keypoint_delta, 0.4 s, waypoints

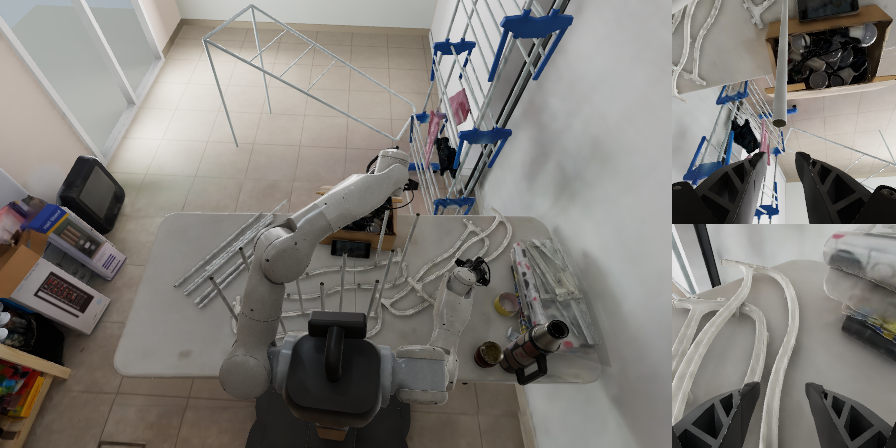R 590 1304 679, 59 55 59, 70 0 -71, 36. L 182 834 714, 16 81 56, -96 0 27, 21. Camera 1379, 1 83 56, 100 -1 0

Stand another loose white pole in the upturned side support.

R500500500497500503503500497 L372512553505529452515509473
